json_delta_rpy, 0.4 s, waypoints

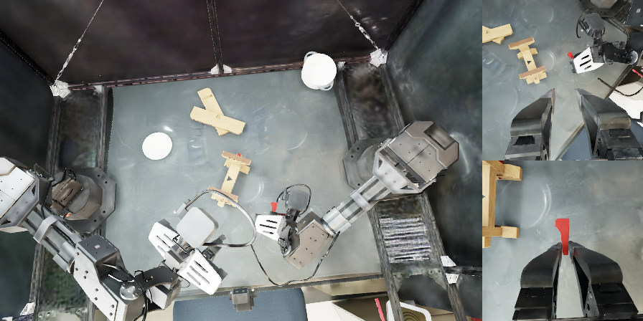R -117 -114 79, 53 6 -85, -29 -92 -25, 7. L -172 36 330, 43 -49 -76, -70 -71 6, 25. Camera -222 -22 923, 31 -2 -95, -10 -99 -2

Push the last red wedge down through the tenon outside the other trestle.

{"right": {"position": {"x": 1.6, "y": 33.4, "z": 60.2}, "rotation": {"roll": 12.2, "pitch": -14.4, "yaw": 19.4}, "grip": 0.00}, "left": {"position": {"x": 16.6, "y": 7.0, "z": 15.8}, "rotation": {"roll": 12.9, "pitch": -9.0, "yaw": -23.4}, "grip": 0.41}}
